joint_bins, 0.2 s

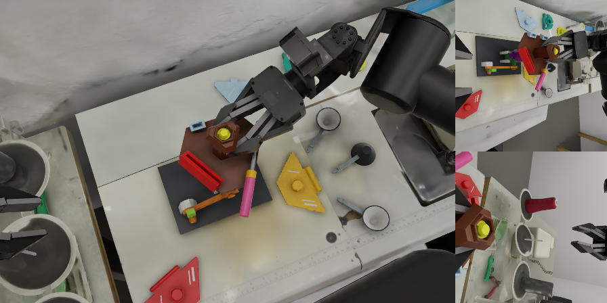R joints -25 -46 34 -112 -33 16 66, 359 -43 233, -19 93 -32, 98 21 4, 33. L joints 43 87 54 -130 51 28 -70, 318 223 334, -6 -71 -70, -100 9 0, 32. Camera 148 47 799, 32 -14 -94, -39 -92 0

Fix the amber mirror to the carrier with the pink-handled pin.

129 128 128 129 129 126 128 0 128 128 128 128 128 128 128 80
